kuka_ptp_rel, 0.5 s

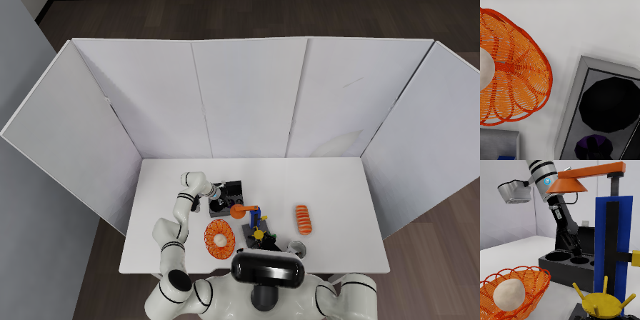R joints -23 120 -132 -69 -26 -32 23, 283 -9 78, 73 64 -25, 66 -75 -3, 14. L joints -52 -106 86 43 128 77 -298, 443 133 82, 12 -37 -92, 94 35 -2, 9. Camera -84 42 1311, 52 3 -85, 2 -100 -2

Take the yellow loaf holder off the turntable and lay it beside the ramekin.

R: PTP_REL {A1 25.74, A2 -17.32, A3 -14.44, A4 -37.87, A5 19.86, A6 70.83, A7 14.34}
R: GRIP(7.0)
L: PTP_REL {A1 -0.25, A2 -0.29, A3 -0.25, A4 -2.20, A5 -0.33, A6 -1.17, A7 1.27}
L: GRIP(19.1)
